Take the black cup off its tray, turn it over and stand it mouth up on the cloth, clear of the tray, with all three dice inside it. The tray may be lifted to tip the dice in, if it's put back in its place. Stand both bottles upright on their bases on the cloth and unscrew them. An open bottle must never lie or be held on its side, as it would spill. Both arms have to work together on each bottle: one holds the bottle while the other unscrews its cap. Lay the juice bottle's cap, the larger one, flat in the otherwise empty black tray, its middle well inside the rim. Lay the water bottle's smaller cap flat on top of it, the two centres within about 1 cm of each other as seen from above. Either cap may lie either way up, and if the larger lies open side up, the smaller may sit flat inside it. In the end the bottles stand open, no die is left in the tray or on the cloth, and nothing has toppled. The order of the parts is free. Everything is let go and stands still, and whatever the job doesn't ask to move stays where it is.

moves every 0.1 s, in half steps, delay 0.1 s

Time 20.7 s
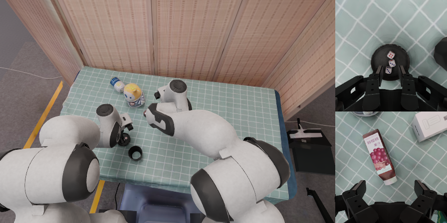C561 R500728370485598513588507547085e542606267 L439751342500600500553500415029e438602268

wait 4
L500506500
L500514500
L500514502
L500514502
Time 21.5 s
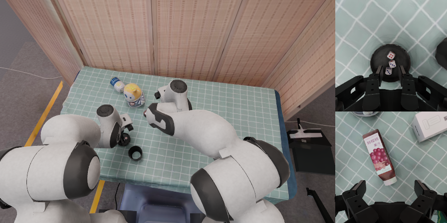C561 R500728370485598513588507548085e542606267 L439753343500600500553500415029e438602269

L500510502
L500514500
L500516500
L500510502
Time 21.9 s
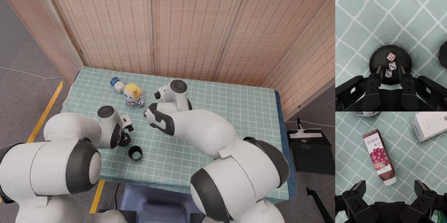C561 R500728370485598513588507548085e542606267 L439755343500600500553500415029e438603271

hold
hold
hold
hold
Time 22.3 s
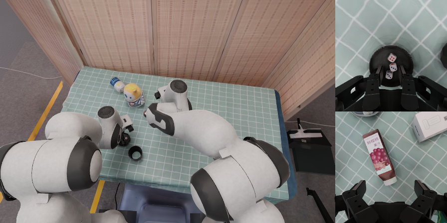C561 R500728370485598513588507548085e542606267 L439756343500600500553500415029e438604273

L500500498500498500470
L500500498500498500470
L500500500500500500474
L502498500500500500484
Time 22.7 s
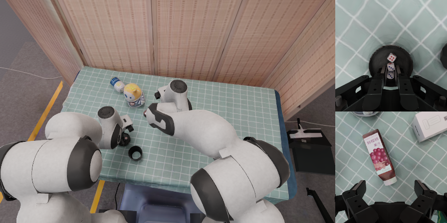C561 R500728370485598513588507548085e542606267 L439756343500600500553500415014e438604272

L500474500500500500488
L500450500500500500488
L506414494500500500488
L513398485
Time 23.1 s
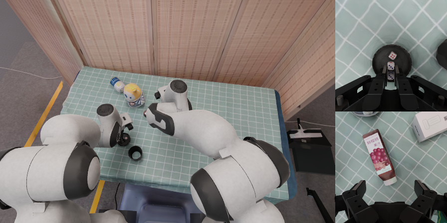C561 R500728370485598513588507548085e542606267 L439749343500600500553500415011e439601266

L532428466
L545466453
L551492449
L551490453
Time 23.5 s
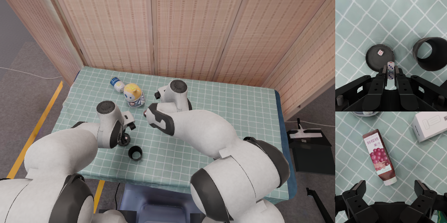C561 R500728370485598513588507548085e542606267 L446736336500600499553500415011e441596249

L549488453
L551498447
L530500470
L521514481
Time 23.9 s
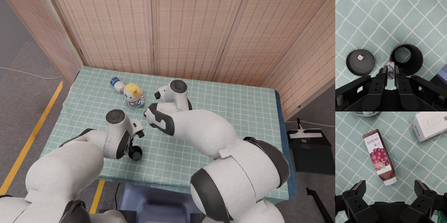C561 R500728370485598513588507548085e542606267 L456735326500600500553500415011e442595241

L519526481
L529534474
L525524481
L512512491
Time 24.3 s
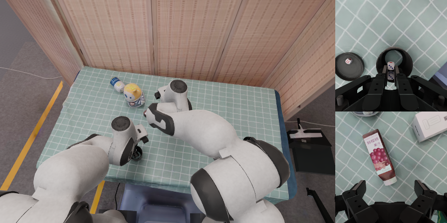C561 R500728370485598513588507548085e542606267 L461740322500600500553500415011e443595242

L504514498
L502518500
L502520500
L500516502
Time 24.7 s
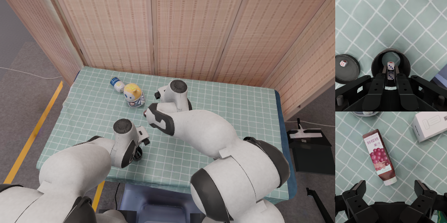C561 R500728370485598513588507548085e542606267 L462743321500600500553500415011e444596245

L498514502
L498516502
L500516502
L502508502
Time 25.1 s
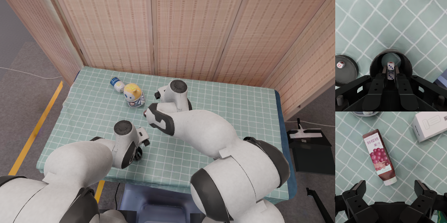C561 R500728370485598513588507548085e542606267 L462746321500600500553500415011e444596248

hold
hold
hold
hold
L498500500500500500514
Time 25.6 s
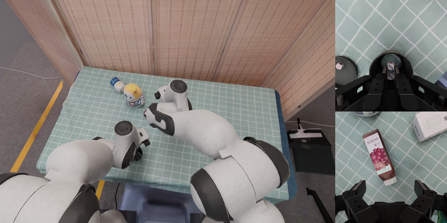C561 R500728370485598513588507548085e542606267 L462747321500600500553500415011e444596250

L500500500500500500511
L500500500500500500511
hold
L500476500
